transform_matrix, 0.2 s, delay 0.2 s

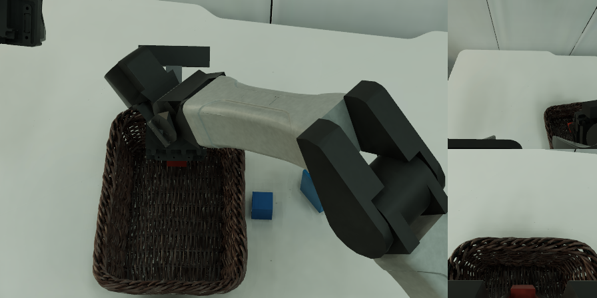R 374 123 60, 64 12 -76, 14 -99 -4, 25. L 337 298 307, 76 -2 -64, -2 -100 1, 74. Camera -220 -23 860, 60 8 -79, 13 -99 0
right matrix: 0.753 0.135 0.644 0.374 0.080 -0.990 0.115 0.123 0.653 -0.035 -0.757 0.060; gripper: 0.025
left matrix: 0.645 -0.021 0.764 0.337 -0.005 -1.000 -0.024 0.298 0.764 0.012 -0.645 0.307; gripper: 0.074

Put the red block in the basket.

right matrix: 0.761 0.126 0.636 0.368 0.092 -0.992 0.086 0.123 0.642 -0.007 -0.767 0.038; gripper: 0.000
left matrix: 0.645 -0.021 0.764 0.337 -0.004 -1.000 -0.024 0.298 0.764 0.012 -0.645 0.306
